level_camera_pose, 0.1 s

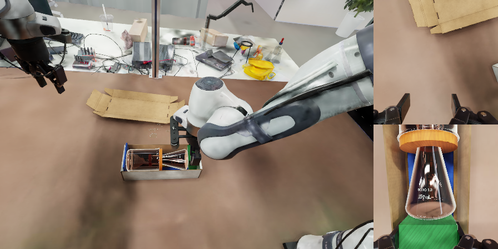R 102 629 372, 2 100 -1, -7 2 100, 73. L -386 436 478, 0 100 0, 95 0 -32, 64. Camera 717, 10 76 64, 99 -13 0
R526657343502600499493502600073 L403609369500600500595500468064

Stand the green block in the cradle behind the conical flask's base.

R526659343501600501491499600033 L403609369500600500595500468065
